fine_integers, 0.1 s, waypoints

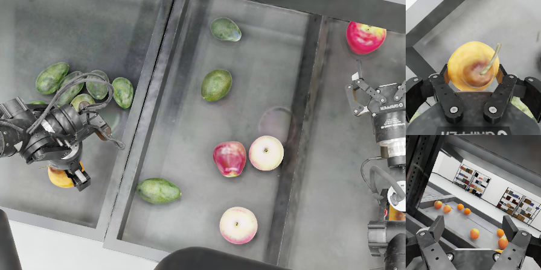R 611 -169 360, 92 39 10, 30 -84 45, 87. L 267 386 101, -13 13 -98, 55 84 4, 72. Camera 93 17 1297, 27 9 -96, 30 -95 0
61059,-16901,35970,18743,8737,22885,8740,26693,38593,10118,-8476,-28565,-1381,7193

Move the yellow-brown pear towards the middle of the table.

61059,-16901,35970,18743,8737,22885,8740,27044,37184,12639,-8455,-28663,-1319,6464
